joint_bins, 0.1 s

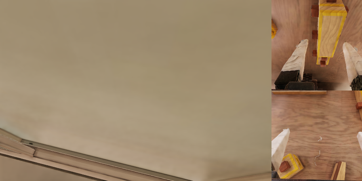R joints -5 130 -43 -45 63 -104, 142 -224 76, -10 85 -52, 100 7 -6, 100. L joints -56 140 -85 -5 39 -46, 95 -45 82, -17 -4 -98, 5 -100 4, 48. Camera 521 97 952, -45 -9 -89, -19 98 0

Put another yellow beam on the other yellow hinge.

128 128 128 128 128 128 255 131 119 143 120 127 139 126
